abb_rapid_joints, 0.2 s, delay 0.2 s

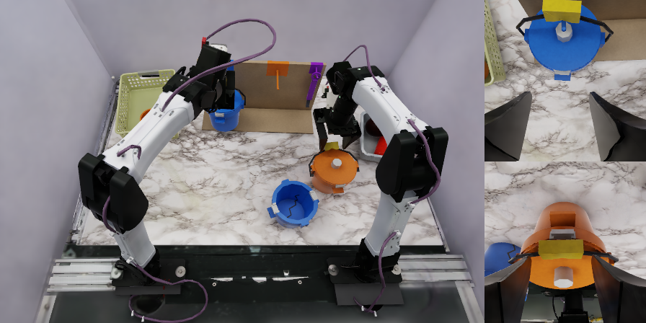R joints 9 114 103 -76 0 5, 351 -242 138, 4 0 -100, 7 -100 0, 68. L joints -29 103 100 -40 -18 -17, 438 114 249, 76 -5 -65, -7 -100 -1, 66. Camera -109 44 852, 49 -1 -87, -1 -100 0
T_ROB_R: MoveAbsJ [9.2,113.8,102.7,-75.9,0.5,5.2], vmax, fine, tool0;
T_ROB_R: g_MoveTo 67.9;
T_ROB_L: MoveAbsJ [-29.3,102.8,100.0,-40.3,-18.3,-17.0], vmax, fine, tool0;
T_ROB_L: g_MoveTo 65.6;

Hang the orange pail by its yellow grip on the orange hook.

T_ROB_R: MoveAbsJ [8.1,123.4,119.2,-87.8,-0.2,4.7], vmax, fine, tool0;
T_ROB_R: g_MoveTo 68.4;
